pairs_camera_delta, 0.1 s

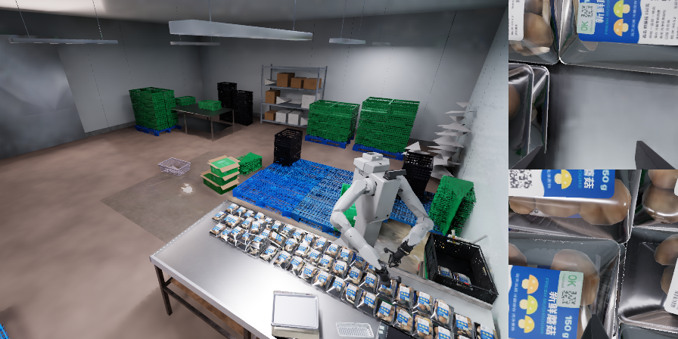R 986 866 1774, 43 83 34, -44 53 -72, 0. L 1109 776 1962, -39 82 43, 46 -23 86, 53. Base. Camera 1727, 0 -89 -45

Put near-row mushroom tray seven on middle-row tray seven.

R: position x=-7 y=-9 z=+31 rotation rx=-0.2 ry=+0.3 rz=+1.5 | L: position x=-2 y=-9 z=+23 rotation rx=+1.4 ry=+0.7 rz=+0.2 grip=+1 | base forward=+0 left=+0 turn_left=+0.0
